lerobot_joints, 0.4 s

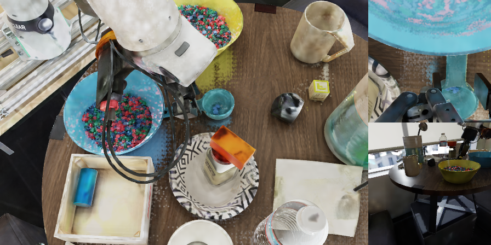R joints -2 -5 0 -132 18 138 -58, 554 17 44, 21 20 -96, -69 72 0, 42. Camera 742 -225 567, -29 34 -89, 76 65 0
{"j1.pos": -2.2, "j2.pos": -4.8, "j3.pos": 0.1, "j4.pos": -131.7, "j5.pos": 18.5, "j6.pos": 138.2, "j7.pos": -57.5, "grip.pos": 47}

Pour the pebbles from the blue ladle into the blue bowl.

{"j1.pos": -2.1, "j2.pos": -3.8, "j3.pos": 0.1, "j4.pos": -134.0, "j5.pos": 20.6, "j6.pos": 141.8, "j7.pos": -59.9, "grip.pos": 47}
